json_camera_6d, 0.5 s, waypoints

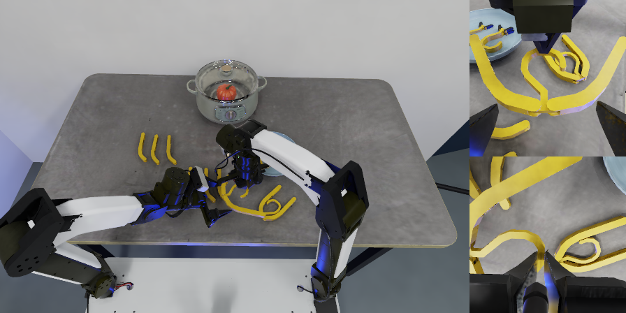R 35 89 838, 2 58 82, 93 -30 19, 5. L -36 122 834, 79 6 61, 36 76 -55, 88. Camera 852, 2 -57 -82
{"right": {"position": [0.035, 0.089, 0.838], "rotation": [-0.360, -0.757, 0.545, 0.933, -0.305, 0.193], "gripper": 0.005}, "left": {"position": [-0.036, 0.122, 0.834], "rotation": [0.495, -0.649, -0.577, 0.357, 0.758, -0.546], "gripper": 0.088}}

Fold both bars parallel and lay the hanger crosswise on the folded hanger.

{"right": {"position": [0.032, 0.090, 0.837], "rotation": [-0.363, -0.757, 0.544, 0.932, -0.296, 0.211], "gripper": 0.000}, "left": {"position": [-0.010, 0.109, 0.837], "rotation": [0.477, -0.647, -0.595, 0.365, 0.762, -0.535], "gripper": 0.074}}
